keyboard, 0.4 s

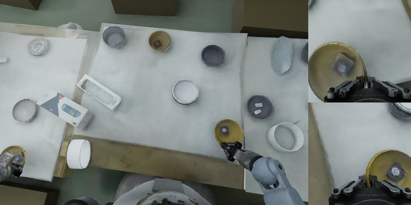R 280 1064 121, -29 86 43, 48 -25 84, 8. L -713 1060 15, -22 97 13, 83 25 -49, 8. Camera 1132, -5 95 31, 100 5 0

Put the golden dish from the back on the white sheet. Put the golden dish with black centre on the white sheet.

R> a51 r13 w30 q6 x8 L> x8
